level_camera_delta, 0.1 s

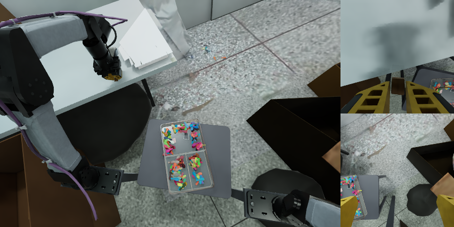R 382 244 178, 8 87 48, 99 -2 -14, 93. L -272 515 392, 0 100 0, 99 0 12, 15. Camera 561, -6 92 38, 100 7 0

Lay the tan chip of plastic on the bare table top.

R500500500 L474486514499502499494
